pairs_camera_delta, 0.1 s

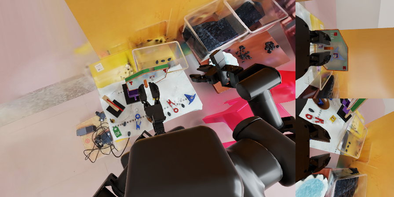R 271 -151 812, -43 -25 86, 74 -64 18, 48. L -7 -65 707, -27 -93 25, 96 -25 8, 27. Camera 900, 1 -27 -96

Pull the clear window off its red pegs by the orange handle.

R: position x=+0 y=+0 z=+0 rotation rx=+0.0 ry=+0.1 rz=+0.0 grip=+1 | L: position x=-1 y=-5 z=+1 rotation rx=-0.1 ry=-0.1 rz=+0.1 grip=+1
